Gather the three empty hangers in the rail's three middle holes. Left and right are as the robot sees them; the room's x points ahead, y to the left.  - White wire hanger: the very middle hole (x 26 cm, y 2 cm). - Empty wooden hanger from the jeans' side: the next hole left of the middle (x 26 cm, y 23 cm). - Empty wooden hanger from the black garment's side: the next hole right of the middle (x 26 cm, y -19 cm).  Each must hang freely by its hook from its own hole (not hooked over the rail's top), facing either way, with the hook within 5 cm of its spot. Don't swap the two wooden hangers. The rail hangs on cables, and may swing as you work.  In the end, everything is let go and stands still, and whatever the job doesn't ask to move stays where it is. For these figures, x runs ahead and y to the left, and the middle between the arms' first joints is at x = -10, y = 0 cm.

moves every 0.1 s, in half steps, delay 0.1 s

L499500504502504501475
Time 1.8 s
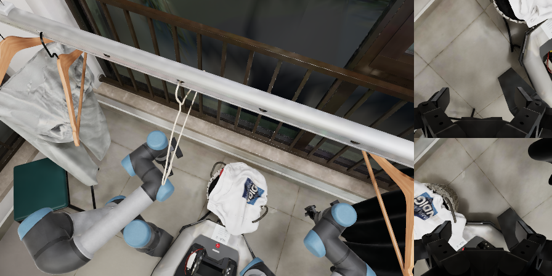C565 R612796283501600500544500410085 L450799353498600500544501410085

L497500510505508504475
L495500524510518507475
L493500537515526511490
L489498556520542517484
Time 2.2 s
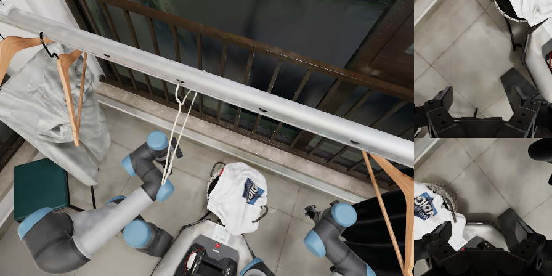C565 R612796283501600500544500410085 L449798354497600502541503409069

L487496572525554523500
L486488594532568534500
L486482608537580541500
L488470622540588551500
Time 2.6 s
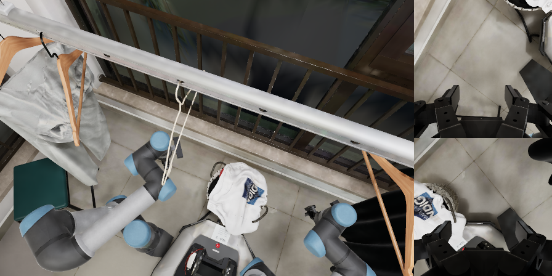C565 R612796283501600500544500410085 L448798361491599511524513404060

L490458629541594559500
L493446631539594568500
L499434630537594574500
L504422627537590581500
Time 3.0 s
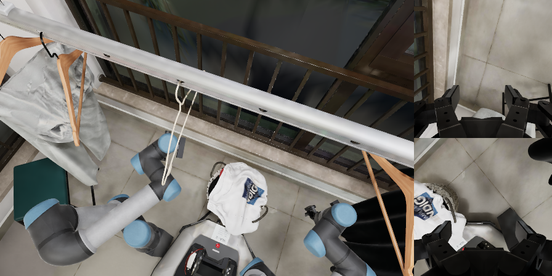C565 R612796283501600500544500410085 L446794375479592534484531406060

L508412622534586586500
L514400614533580594500
L519392606531576597500
L525382595530570601500
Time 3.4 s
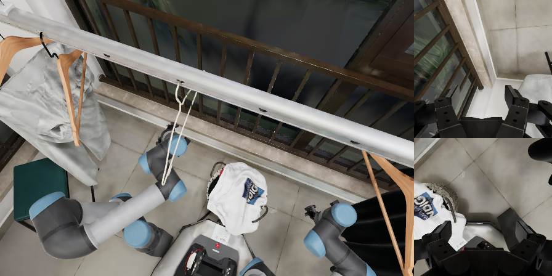C565 R612796283501600500544500410085 L447783392466573560436529429060

L529374586529564606500
L534364572528554612500
L538358560528548614500
L543352543527538619500
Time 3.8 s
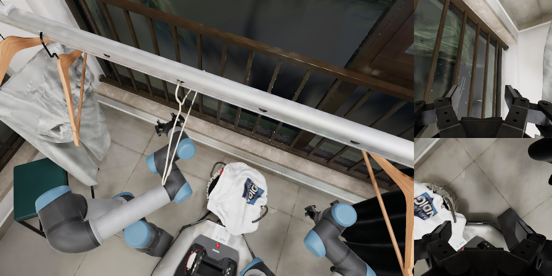C565 R612796283501600500544500410085 L450768403459547578412503453060

L548348533526530620500
L552344513524518624500
L556342498525510625500
L557342480525498625500
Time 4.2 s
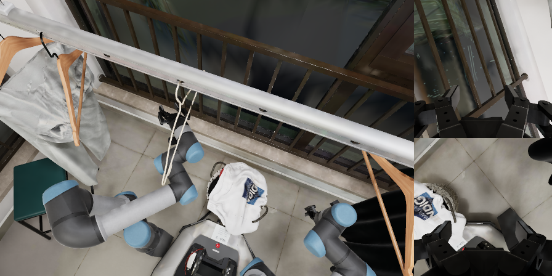C565 R612796283501600500544500410085 L455750408455516588415463463060

L563340464525490625500
L566342444525476622500
L563346427526466620500
L565354407524454616500
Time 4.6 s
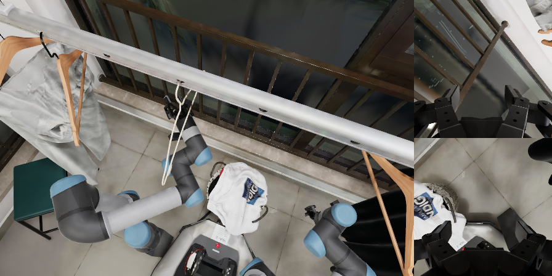C565 R612796283501600500544500410085 L461732406454486588439433458060

L564360391525446612500
L566370372524434606500
L568380359526426600500
L568392342525416592500
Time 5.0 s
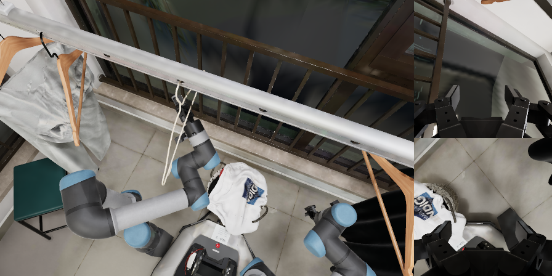C565 R612796283501600500544500410085 L469712393453451573492420441060

L568402329525410585500
L566418318523402574500
L565432309525398565500
L559450318522402551500
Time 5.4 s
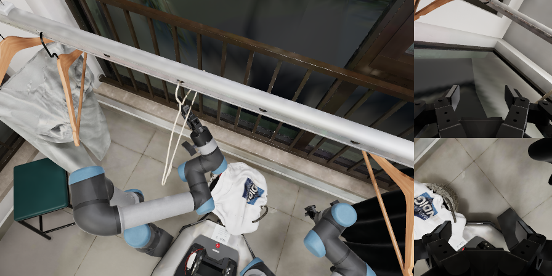C565 R612796283501600500544500410085 L477699373454427550542433440060

L554464327522406541500
L545478350519418529500
L540488371516430522500
L530494401512446514500
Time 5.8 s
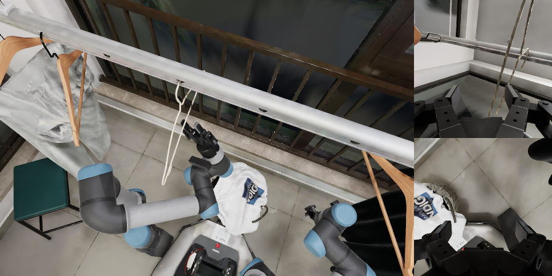C565 R612796283501600500544500410085 L483694353454414524574449457060

L524498426509460509500
L517500453505474506500
L510502473503486502500
L508502486502492501500
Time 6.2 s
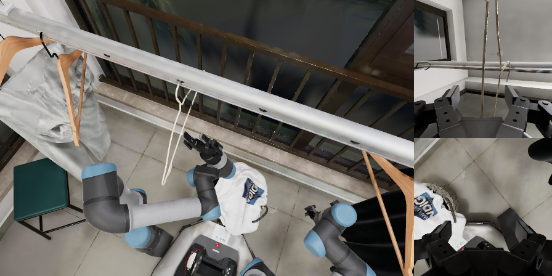C565 R612796283501600500544500410085 L486693343455411511584454470060

L505502494
L505502496
L504502498
L503502500
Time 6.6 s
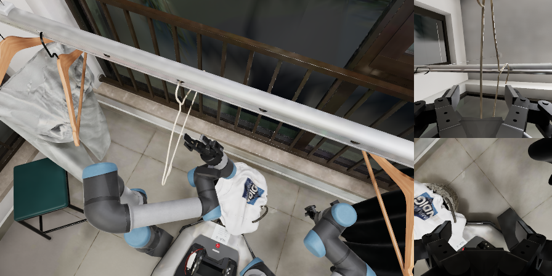C565 R612796283501600500544500410085 L486693341455411510584454472060

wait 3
L496494502500502500494
L490486503500502500494
L478466506499502502487
L467444511500500500487
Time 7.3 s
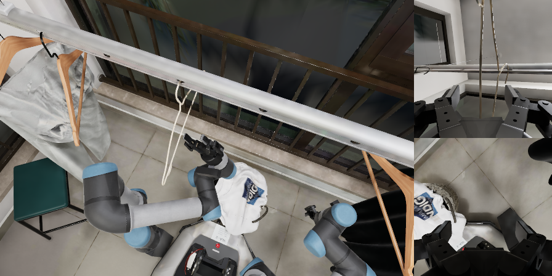C565 R612796283501600500544500410085 L486693341455411510584454472058

L459428512500500500484
L453416513500500500487
L457426511500500500484
L462436507500500500487
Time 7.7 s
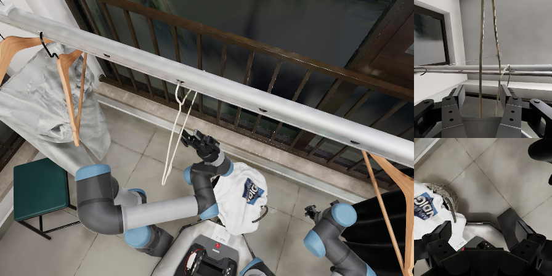C565 R612796283501600500544500410085 L483685343455411510584454472045

L474456506500500500460
L482472504500500500460
L488484503498500499463
L492492501498500499466
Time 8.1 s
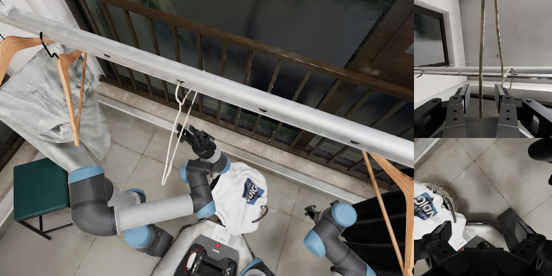C565 R612796283501600500544500410085 L479680343455411510585454472029

L493496502498500499475
L494496501500500500490
L494496501500500500495
L496498499500500500495
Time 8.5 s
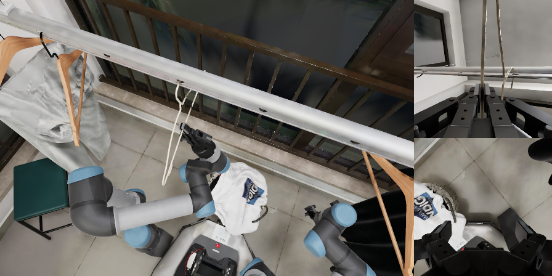C565 R612796283501600500544500410085 L479679343455411510584454472005

L497498500500500500495
L497498500
L497498500
L497498500
L497498500
L497498500
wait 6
L500498503503502500495
L502496504507504498495
L505490511518508496495
L509484519528512493495
L510480520534514490495
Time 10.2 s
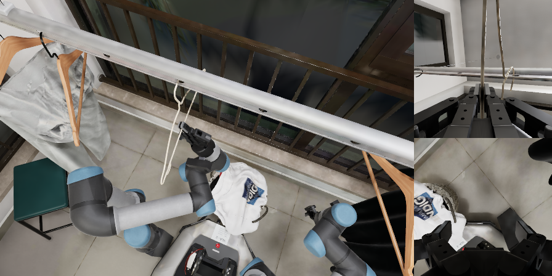C565 R612796283501600500544500410085 L478678344455411509584454471005

L510476520538516488495
L504476505531514491495
L497476490525512493495
L490480473515508496495
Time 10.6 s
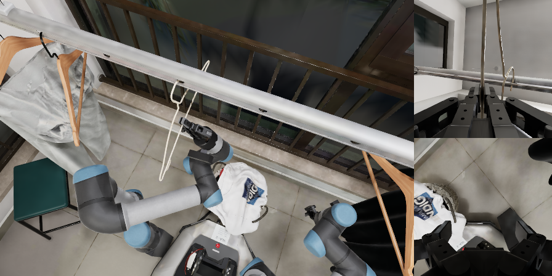C565 R612796283501600500544500410085 L479675346451413500580456459005

L485484462510504497495
L499490440
L515494422
L562498409
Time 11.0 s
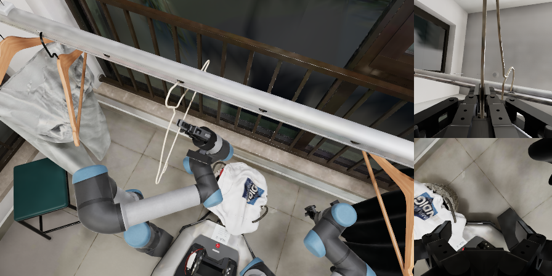C565 R612796283501600500544500410085 L478673342449414496578457454005

L605500401
L645502400
L675502402
L689504410
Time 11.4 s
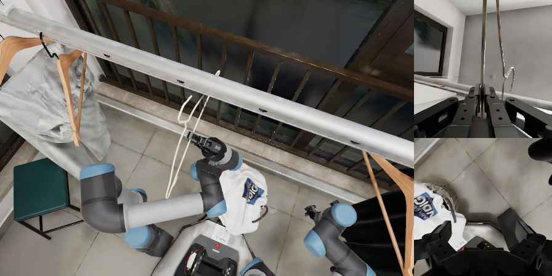C565 R612796283501600500544500410085 L488672331449414495577457454005

L698504419
L684504438
L667504454
L631504477
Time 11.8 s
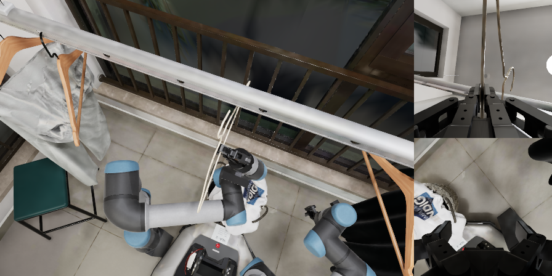C565 R612796283501600500544500410085 L510672322449414495577457454005

L600504491
L566506498
L539506501
L524504500
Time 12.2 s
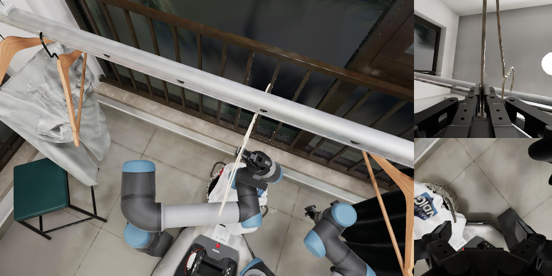C565 R612796283501600500544500410085 L523672320449414495577457454005

L514504501
L510504500
L508504499
L507504498
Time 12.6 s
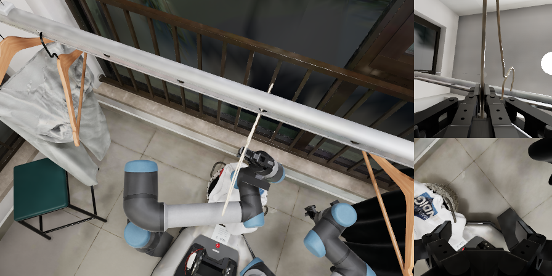C565 R612796283501600500544500410085 L525672320449414495577457454005

L506504499
L504502498
hold
hold
